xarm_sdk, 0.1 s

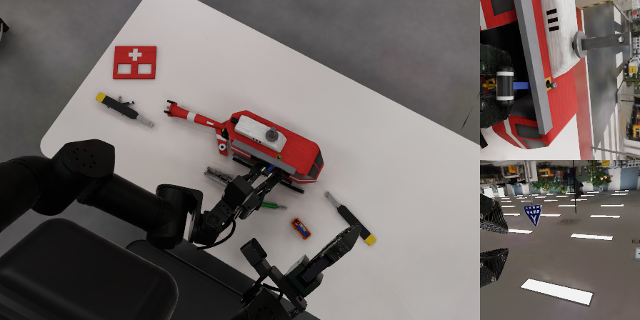R 373 -268 276, 87 -31 39, -38 8 92, 20. L 464 -58 70, 90 -22 -39, -24 -97 -1, 10. Camera 168 -121 1179, 23 13 -97, 49 -87 0
right.set_servo_cartesian([372.8, -267.6, 276.2, 67.3, -2.7, 71.2])
right.set_gripper_position(183)
left.set_servo_cartesian([464.0, -58.1, 69.8, -179.2, -67.3, -14.5])
left.set_gripper_position(87)

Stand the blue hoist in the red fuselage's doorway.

right.set_servo_cartesian([372.7, -267.5, 276.3, 67.2, -2.7, 71.1])
right.set_gripper_position(193)
left.set_servo_cartesian([462.5, -57.8, 66.7, -180.9, -66.7, -12.2])
left.set_gripper_position(0)
